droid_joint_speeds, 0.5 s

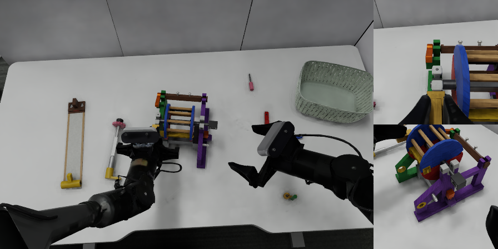R joints 13 70 -31 81 34 -104, 264 -119 207, 50 69 -52, 81 -59 -1, 99. L joints -50 94 -38 -70 -42 41, 335 95 152, 87 -12 -48, -13 -99 1, 10. Camera 14 11 861, 43 0 -90, -4 -100 -2

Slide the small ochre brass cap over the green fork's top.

[0.00, 0.00, 0.00, 0.00, 0.00, 0.00, 0.00, 0.06, 0.04, -0.06, 0.04, 0.04, 0.01, 1.00]
